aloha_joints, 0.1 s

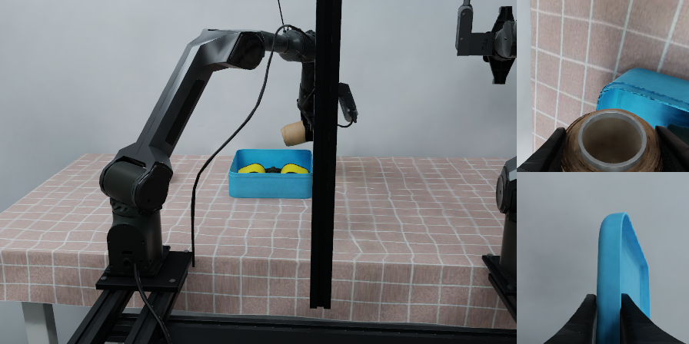R joints -11 69 -43 -8 -14 -82, 394 -352 308, 97 -15 -17, 17 -2 98, 10. L joints -36 131 -117 20 60 37, 470 20 119, 48 6 -88, -87 -13 -48, 44. Camera -735 57 419, 95 6 -32, 6 -100 -1
[-0.636, 2.293, -2.043, 0.353, 1.049, 0.642, 0.44, -0.195, 1.207, -0.742, -0.138, -0.239, -1.436, 0.10]

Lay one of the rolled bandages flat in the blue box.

[-0.608, 2.303, -2.036, 0.372, 1.073, 0.686, 0.33, -0.195, 1.207, -0.742, -0.138, -0.239, -1.436, 0.01]
